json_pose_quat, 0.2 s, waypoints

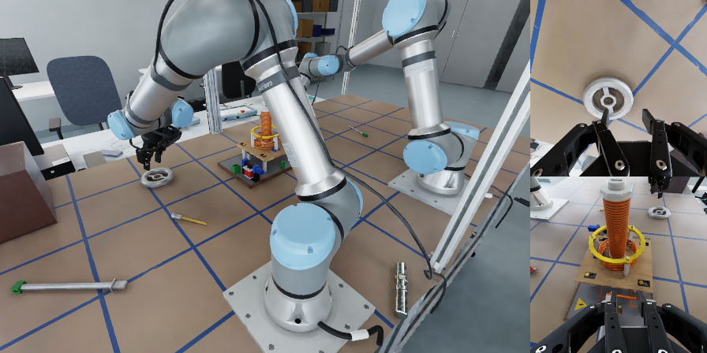R 605 -129 151, -10 64 -76, 98 18 2, 34. L 693 446 98, 23 16 -96, -55 84 1, 58. Camera -235 641 579, 66 -52 -54, -63 -78 -1
{"right": {"position": [0.605, -0.129, 0.151], "rotation": [0.259, -0.597, -0.725, -0.227], "gripper": 0.034}, "left": {"position": [0.693, 0.446, 0.098], "rotation": [0.133, -0.283, 0.949, 0.045], "gripper": 0.058}}

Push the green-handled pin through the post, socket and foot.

{"left": {"position": [0.691, 0.464, 0.088], "rotation": [0.125, -0.287, 0.949, 0.038], "gripper": 0.059}}
